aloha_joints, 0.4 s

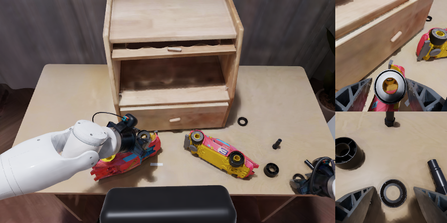R joints -78 8 24 -99 77 2 10, 307 -461 14, 49 17 -85, 33 -94 0, 58. L joints 39 -28 -13 -122 -76 35 18, 414 66 133, 50 -49 -72, -69 -72 0, 45. Camera -4 2 853, 58 -2 -81, -2 -100 1
[0.687, -0.489, -0.233, -2.125, -1.334, 0.611, 0.318, 0.53, -1.362, 0.148, 0.417, -1.721, 1.350, 0.038, 0.169, 0.68]

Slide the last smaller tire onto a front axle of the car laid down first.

[0.677, -0.529, -0.236, -2.092, -1.340, 0.624, 0.327, 0.00, -1.362, 0.147, 0.417, -1.721, 1.348, 0.038, 0.169, 0.68]
